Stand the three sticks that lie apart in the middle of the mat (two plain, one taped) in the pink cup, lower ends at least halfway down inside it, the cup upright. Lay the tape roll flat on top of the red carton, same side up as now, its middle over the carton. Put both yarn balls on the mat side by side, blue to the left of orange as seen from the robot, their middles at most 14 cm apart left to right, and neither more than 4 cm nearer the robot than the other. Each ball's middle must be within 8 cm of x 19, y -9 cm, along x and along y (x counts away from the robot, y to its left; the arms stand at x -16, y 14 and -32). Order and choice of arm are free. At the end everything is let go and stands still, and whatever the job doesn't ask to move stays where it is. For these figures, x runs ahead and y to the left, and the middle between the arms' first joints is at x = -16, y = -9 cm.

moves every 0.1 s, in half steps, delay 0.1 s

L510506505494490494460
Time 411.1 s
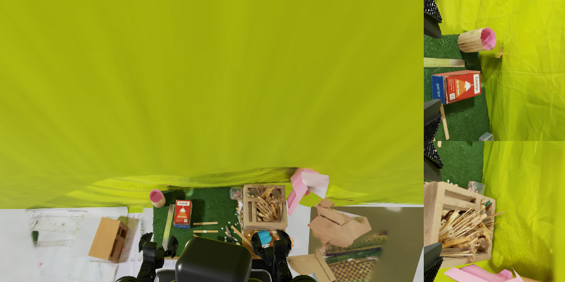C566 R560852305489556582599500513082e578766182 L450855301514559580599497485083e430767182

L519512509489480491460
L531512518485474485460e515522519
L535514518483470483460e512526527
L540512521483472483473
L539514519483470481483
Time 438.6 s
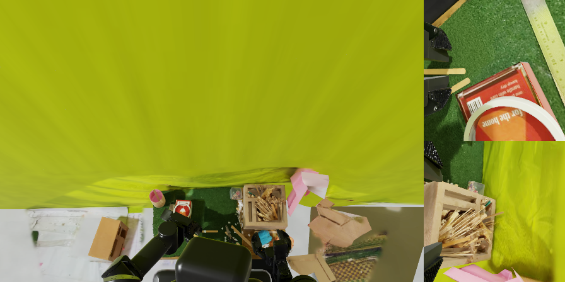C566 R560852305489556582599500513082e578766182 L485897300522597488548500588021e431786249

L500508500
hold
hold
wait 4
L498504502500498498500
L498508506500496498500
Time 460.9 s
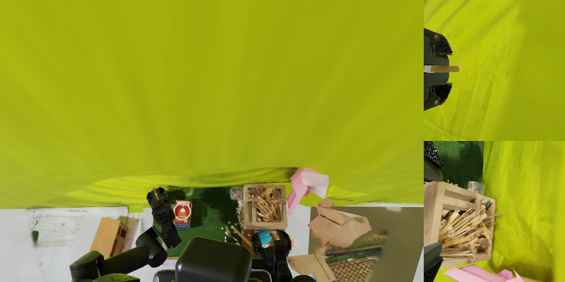C566 R560852305489556582599500513082e578766182 L439843344461542582589496545009e404774249

L491502511506502506500
L495502508504502506500
L495502508504500506500
L495500510506502506500e511510489
L495498510506502506500e511510489
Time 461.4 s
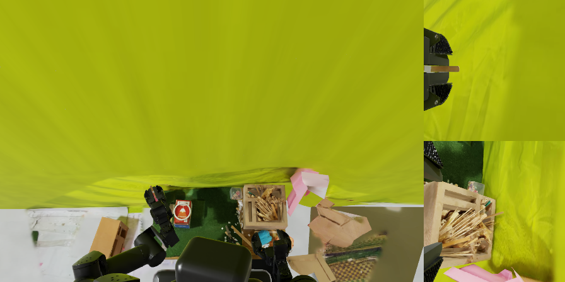C566 R560852305489556582599500513082e578766182 L436843347460536584590499543009e406775249

L494502502
hold
L504498500
L504498500
L504498500
L504498502
hold
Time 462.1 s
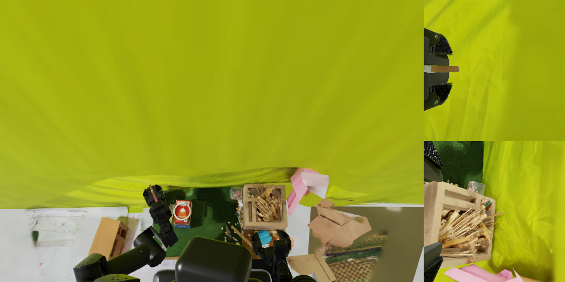C566 R560852305489556582599500513082e578766182 L435843347459534585590500543009e407776248

hold
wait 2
L500520500
L502542498
L502564494
L500572494
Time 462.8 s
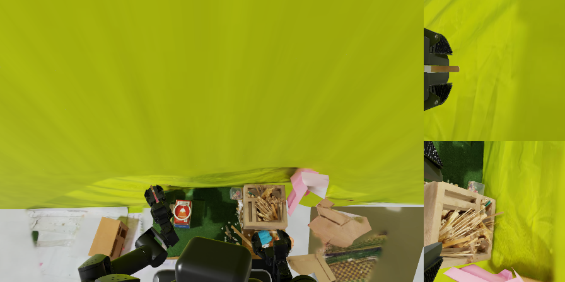C566 R560852305489556582599500513082e578766182 L436850347460534585590499543009e412779248

L498548494
L498542494
L498544496
L499546492
L498532494
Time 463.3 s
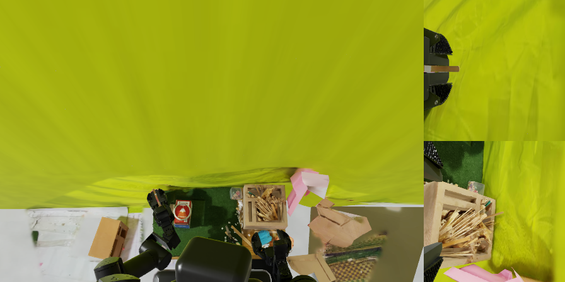C566 R560852305489556582599500513082e578766182 L436862347460534585590499543009e422784248

L498526496
L496524498
L498522496
L498518496
L498518496
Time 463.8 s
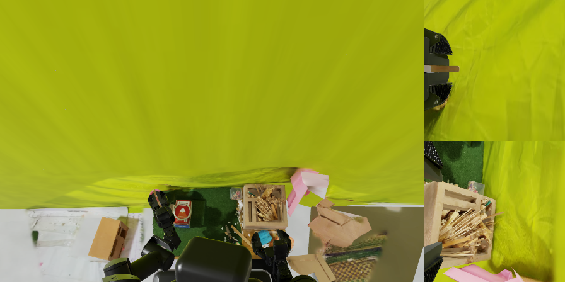C566 R560852305489556582599500513082e578766182 L436867346460534585590499543009e429786248

L498518496
L498518496
L498514496
L496508498
L496504498
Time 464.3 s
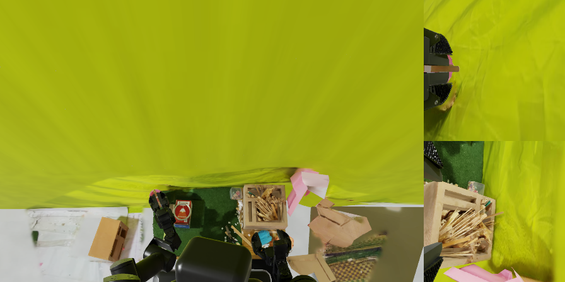C566 R560852305489556582599500513082e578766182 L436870346460534585590499543009e433787248

hold
hold
hold
R509518485494494498500 L500502500500500500522
R518536473490490497500 L500500500500500500522
R529550462486488495500e559488514 L500500500500500500517
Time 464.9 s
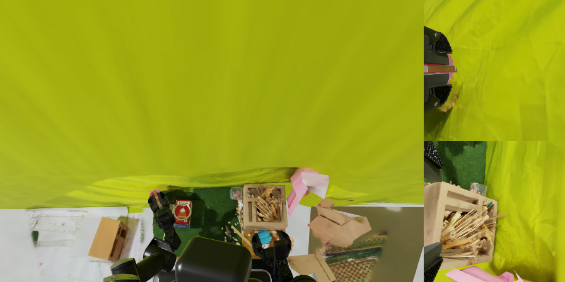C566 R562855303486559580599500517082e581766183 L436870346460534585590499543023e434787248

R529556456484484495500e563486518 L498500500500500500507
R529556454483482493500
R518536473490490497500
R519538479490492497500 L505488488
R520552473488488497500 L510476477498502500500
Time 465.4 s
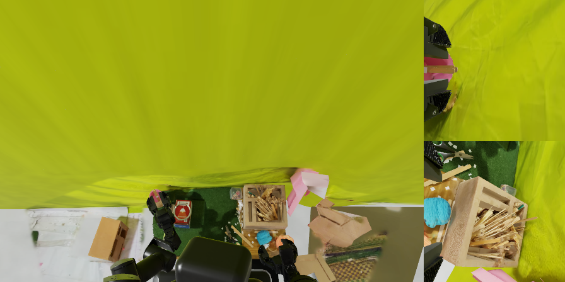C566 R567867294480568570596499528082e590764186 L436869345459534585590499544030e431786248

R526564464484484495500 L516472473
R516544477490488497500 L513480481
R506544502492492497500 L518480467498508498500
R495560514492490497500 L520474446496510498500
R493568521490490497500 L521470434494512500500
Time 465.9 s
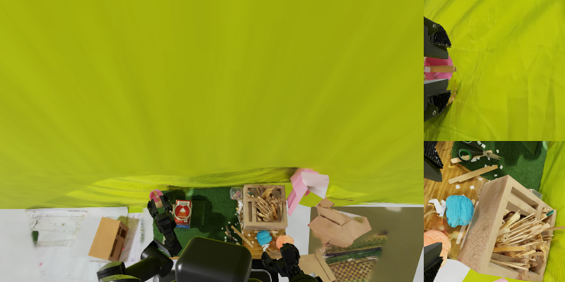C566 R570881290475576560592500538082e593768192 L439862337463536585592500540030e420783244

R497546512494494498500 L519480457496508500500
R493534519496496498500 L519488453496510498500
R488538523 L522488438494514498500
R482540531498496500500 L521490424492516499500
R487528519 L514492449496510498500
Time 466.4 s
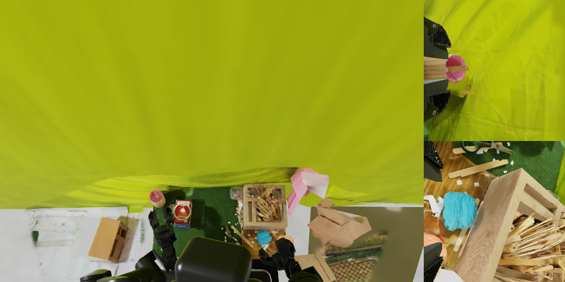C566 R568892295474579556591500542082e592775201 L444858323472540587595500530030e408779237

R495510510 L514494449496510498500
L518490443494512498500
L516492439492512499500e472480466
L515494451494510498500e478484469
L508496469498506498500
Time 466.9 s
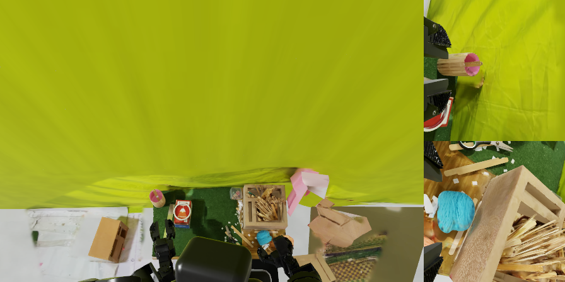C566 R568893296474579556590500543082e591777204 L447856310480545587598500522030e402774232

L506496476498506500500
L508496475498506500500
L508496475498506500500
L507498479
L505498482498504500500
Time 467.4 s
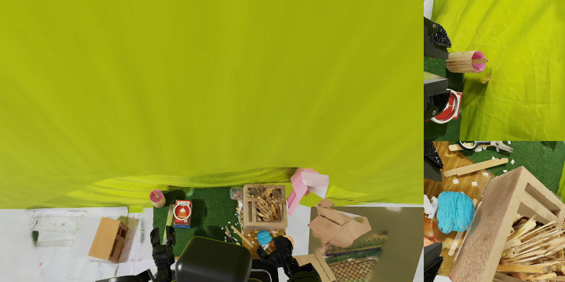C566 R567893296473579556590500543082e590777204 L449855305484546588598501517030e399772229

L505498484
L505498486498504498500
L507498483
L503498488
L503498492
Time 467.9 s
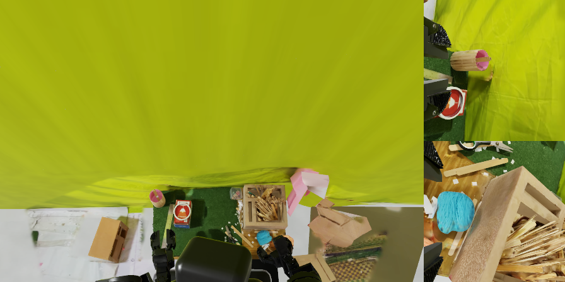C566 R567893296473579556590500543082e590777205 L450855302487547587599500515030e398771229

hold
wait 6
R497514508
R493526517
R491528521
R493524519
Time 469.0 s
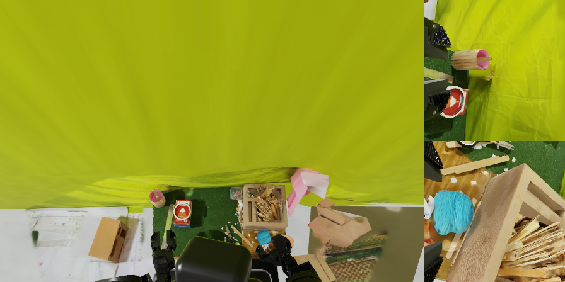C566 R566897299473579556590500543082e589779208 L450855301487547587599500515030e398771228

R495520516
R497512510
R497508508
R497510508
R495510510
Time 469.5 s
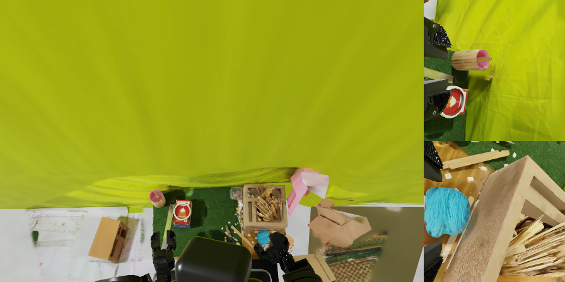C566 R565901301473579556590500543082e586782213 L450855301487547587599500515030e398771228

R497510508
R497510508
R497508508
R498504504
Re508498505
